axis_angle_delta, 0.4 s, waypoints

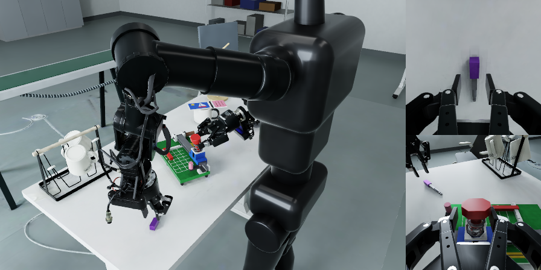R 302 66 116, 42 82 -38, 89 -45 1, 53. L 234 371 58, 8 -20 -98, 93 37 0, 37. Camera -257 801 704, 50 -69 -52, -81 -59 0

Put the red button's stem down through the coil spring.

right position: 0.0 0.1 0.4; rotation: 0.64 -0.76 0.13 0.6; gripper: 1.1
left rotation: 0.45 -0.10 0.89 0.1; gripper: 3.6
